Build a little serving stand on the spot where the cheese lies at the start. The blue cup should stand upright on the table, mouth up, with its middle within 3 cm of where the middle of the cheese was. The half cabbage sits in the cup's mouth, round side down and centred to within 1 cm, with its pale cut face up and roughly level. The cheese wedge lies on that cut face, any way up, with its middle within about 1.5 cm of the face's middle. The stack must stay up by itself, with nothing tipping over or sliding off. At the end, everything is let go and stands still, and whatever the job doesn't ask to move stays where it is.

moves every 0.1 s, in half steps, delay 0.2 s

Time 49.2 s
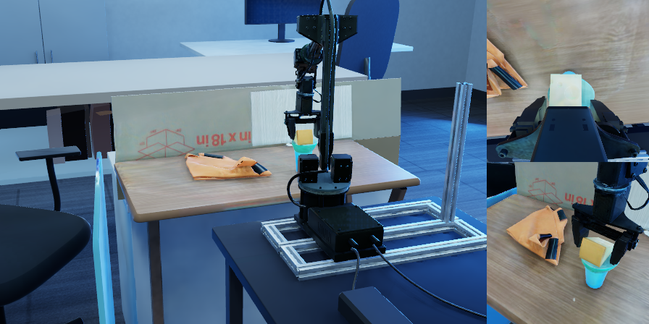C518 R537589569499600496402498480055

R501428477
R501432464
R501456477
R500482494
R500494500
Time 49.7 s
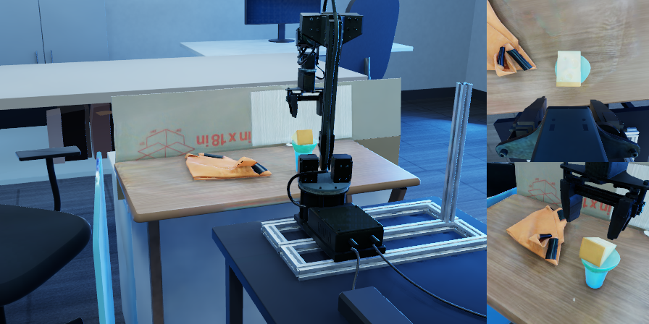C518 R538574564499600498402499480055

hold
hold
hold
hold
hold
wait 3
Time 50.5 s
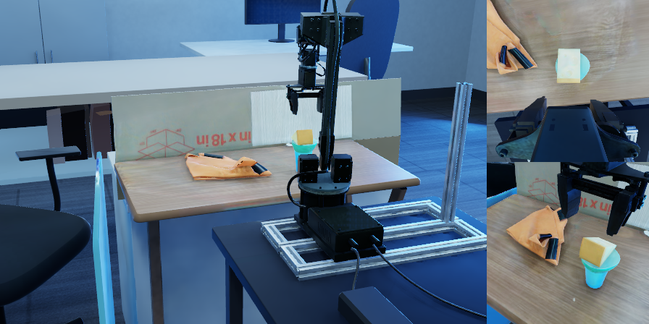C518 R538573564499600498402499480055

hold
hold
hold
hold
hold
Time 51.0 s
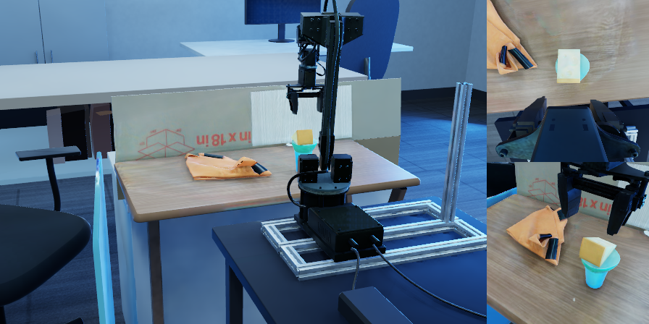C518 R538573564499600498402499480055

hold
hold
hold
hold
hold
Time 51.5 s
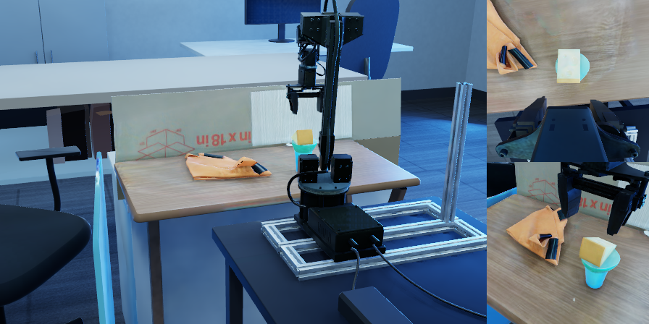C518 R538573564499600498402499480055

done
